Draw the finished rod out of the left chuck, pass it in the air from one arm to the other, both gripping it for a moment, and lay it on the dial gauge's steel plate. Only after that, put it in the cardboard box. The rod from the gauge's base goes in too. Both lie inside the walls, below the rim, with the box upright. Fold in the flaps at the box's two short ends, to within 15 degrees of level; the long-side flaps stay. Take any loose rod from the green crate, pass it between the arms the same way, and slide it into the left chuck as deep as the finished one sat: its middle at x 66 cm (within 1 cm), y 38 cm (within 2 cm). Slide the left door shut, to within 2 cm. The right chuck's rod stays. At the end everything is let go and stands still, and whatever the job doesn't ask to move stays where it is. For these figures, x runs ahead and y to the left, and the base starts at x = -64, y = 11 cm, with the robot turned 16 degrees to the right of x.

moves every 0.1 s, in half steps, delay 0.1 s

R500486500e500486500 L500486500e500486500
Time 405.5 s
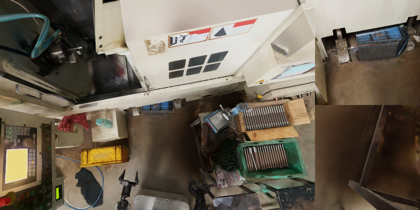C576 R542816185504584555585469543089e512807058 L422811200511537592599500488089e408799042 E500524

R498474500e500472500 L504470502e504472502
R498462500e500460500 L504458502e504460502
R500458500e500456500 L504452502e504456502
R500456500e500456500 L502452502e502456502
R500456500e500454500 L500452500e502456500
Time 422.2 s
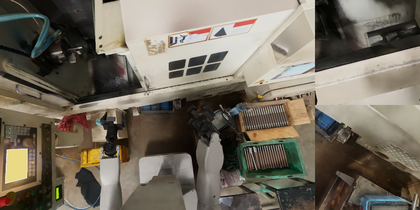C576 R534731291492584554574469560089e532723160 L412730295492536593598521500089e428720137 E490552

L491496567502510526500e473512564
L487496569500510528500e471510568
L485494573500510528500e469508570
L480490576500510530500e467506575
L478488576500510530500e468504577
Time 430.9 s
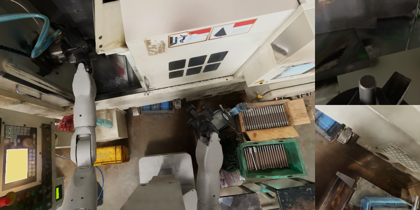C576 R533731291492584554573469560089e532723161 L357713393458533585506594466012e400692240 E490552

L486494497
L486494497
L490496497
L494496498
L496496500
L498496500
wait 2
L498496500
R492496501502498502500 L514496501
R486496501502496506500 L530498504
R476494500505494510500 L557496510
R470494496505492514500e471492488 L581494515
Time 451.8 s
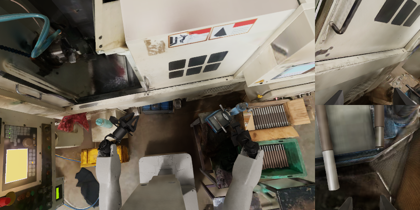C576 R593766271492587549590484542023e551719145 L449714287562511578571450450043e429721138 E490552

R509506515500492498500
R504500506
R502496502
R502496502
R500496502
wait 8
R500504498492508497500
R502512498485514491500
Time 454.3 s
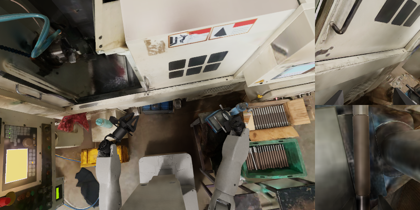C576 R591776288508593537590477537020e545724168 L448714287562511578571450451043e429721138 E490552

R498500500502500500480
R498500500500500500480
R496500500500500502489
R498500498500500502489
R500500498500500500489
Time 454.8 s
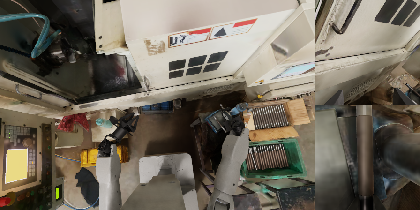C576 R591776288509592538590477537011e544724168 L449714287562511578571450451043e429721138 E490552

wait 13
R500490496
R499484492
R506480475498498500490
R513476461496498500490e500494476
R522476450494496500490e504492468
R530476446496496498490
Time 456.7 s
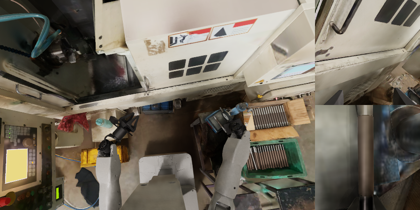C576 R591775282505594534590481539011e544724163 L449714287562511578571450451043e429721138 E490552

R516470445502492498490
R512462441506492498490
R498444450516494495490
R481434459526494494490
R469426466532494498490
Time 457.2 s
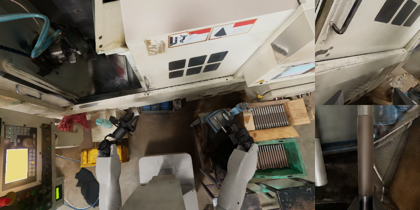C576 R594767269505591540587476543011e543721150 L449714287562511578571450451043e429721138 E490552

R475426464532498502490e468466416
R522430474525512516490e504478450
R559436484518520531490
R597440509514526527490
R587448532510522527490e558514550
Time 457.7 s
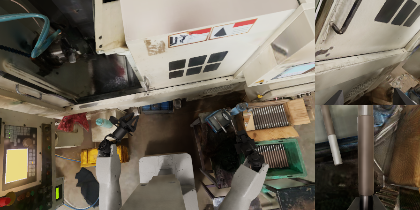C576 R597754260497581558594483529011e538717140 L449714287562511578571450451043e429721138 E490552

R581466544501516518490e580512554
R597476543492514503490
R604480546489514491490
R594482551487510489490
R588484550487508489490
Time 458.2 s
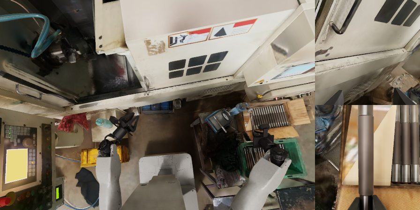C576 R618752267497583555599494514011e554720152 L449714287562511578571450450043e429721138 E490552

R582484546489506491490e556500574
R563482535493504492490e529502566
R545480533498504494490
R518482521
R511484507
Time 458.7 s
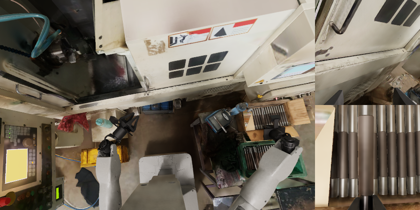C576 R633752275503588548599491510011e564721165 L449714287562511578571450450043e429721138 E490552

R508482503
R506482504e499498508
R506482506e499498510
R508482505
R502486506
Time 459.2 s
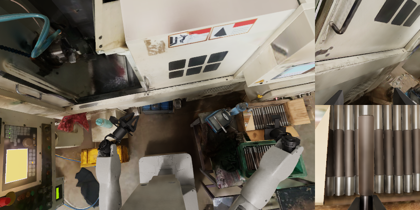C576 R634752275504588547599490510011e565721166 L449714287562511578571450450043e429721138 E490552

R500492502
R500496502
R500496502
R500496502
hold
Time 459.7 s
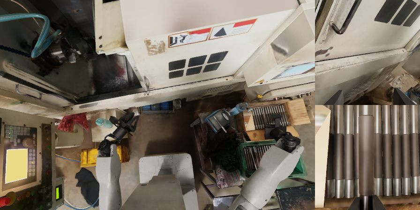C576 R634751276504588548599490510011e566721167 L449714287562511578571450450043e429721138 E490552

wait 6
R500506502488500501490
R500514504476500500490
R503522510466498499490
R511524509460500497490e554484548
R516528505474500498490e506500554
R507530514
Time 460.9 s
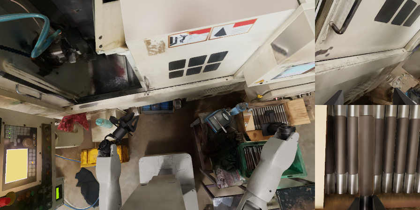C576 R634757276505597524599492513011e574718171 L449714287562511578571450450043e429721138 E490552

R488530507
R492524495e456512523
R498508498e465508521
R494498506
R488498507
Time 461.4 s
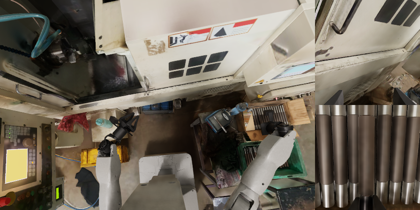C576 R634763277505597523599492513011e567721178 L449714287562511578571450450043e429721138 E490552

hold
R502496498
R502496496
R502496498
R502496500
R500496500
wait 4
R500496500500500500514
R500496500500500500514
R500498500500500500511
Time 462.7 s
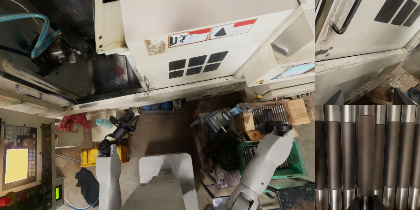C576 R633763277504597523599493513017e567721179 L449714287562511578571450450043e429721138 E490552

hold
hold
hold
hold
R498482496
R498468494
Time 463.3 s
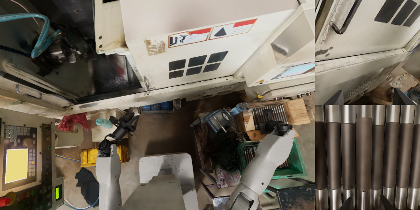C576 R633762277503597523599494513023e566721178 L449714287562511578571450450043e429721138 E490552

R479446492512494495500e457508491
R459430491521488490500e425514484
R413436490533480488500e377520463
R375456493537472489500
R369486468531472490500e369502409
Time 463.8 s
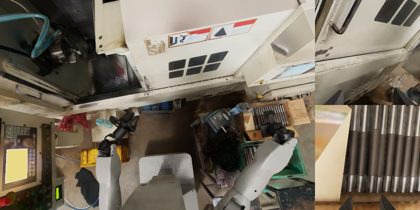C576 R626747277508592539596483520023e555723173 L449714287562511578571450450043e429721138 E490552

R369502443523472486500e383488380
R370520427513474487500e402472363
R372530419507474487500e421460353
R383544434505474486506e446454366
R386554450505472486506e465452378
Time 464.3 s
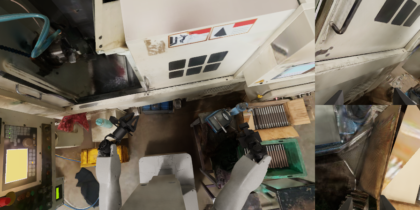C576 R599750267508584554588469536024e534721150 L449714287562511578571450450043e429721138 E490552

R402560477501474486511e496462412
R426564497499478488509e520476446
R459546509499484492508
R487524515499490492500
R497508510500494496500e537494491
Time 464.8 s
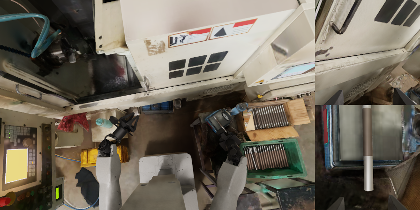C576 R580763265505582557577460550038e533715134 L449714287562511578571450450043e429721138 E490552

R492500507e533494492
R506496500
R510498493
hold
hold
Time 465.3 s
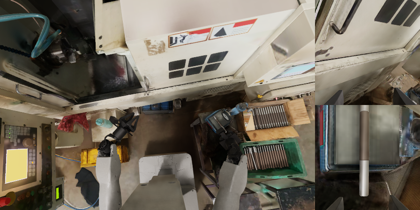C576 R580763266505582557575459552039e538715134 L449714287562511578571450450043e429721138 E490552

hold
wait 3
R503514508494504494500
R507530516487508491500
R508542527485508489500e541512535
R513544535483510487500e548516547
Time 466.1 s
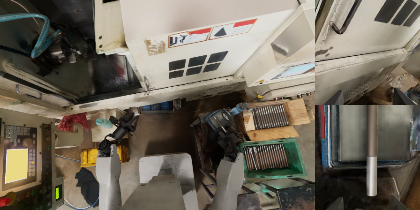C576 R579769267510585551576460551039e538716136 L449714287562511578571450450043e429721138 E490552

R520534529489504489500
R520522527
R505514516
R503512508
R502502506500500500461
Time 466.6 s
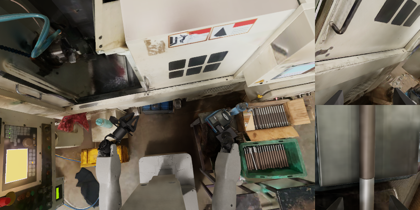C576 R582777272517588545575459552039e544719143 L449714287562511578571450450043e429721138 E490552

R500496506500500500461e512498503
R500494506500500502476e512496501
R500496504500500502490
R502494504500500500490
R502496502500500500490
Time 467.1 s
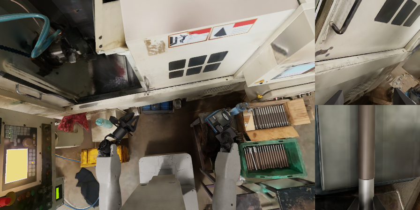C576 R582777272517588545575459552011e544718143 L449714287562511578571450450043e429721138 E490552

R502496502
R502496502
R500496502
R500496502
R500496502
R500496500
R500496500
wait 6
R498488494
R495478490
R500458474506500504490
R507446455510500505490
R522438438515502509490
R519438430515504513490e498456418
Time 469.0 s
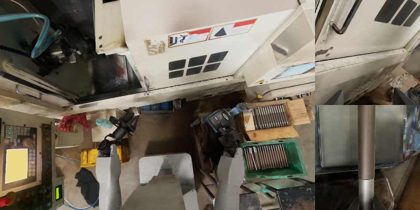C576 R583768268514586550577459549011e545716138 L448714287562511578571450451043e429721138 E490552

R532428450511512515490e512468443
R548422466507518518490
R568416501505524518490
R566420519501526520490
R571444535499522518490
